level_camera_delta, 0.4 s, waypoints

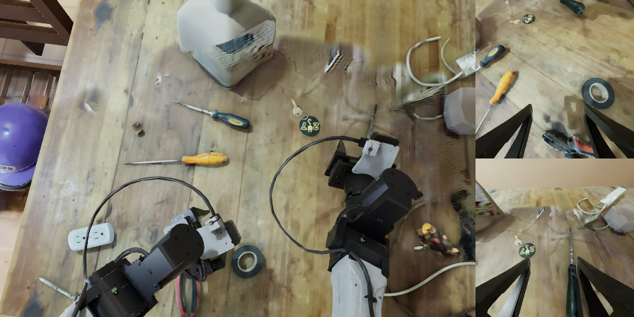R 271 623 153, 22 52 82, 97 -4 -24, 68. L -23 649 -10, 53 77 36, 49 7 -87, 74. Camera 744, 4 98 21, 100 -4 0

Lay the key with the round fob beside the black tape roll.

R453547542465495512501 L457496555507451496490
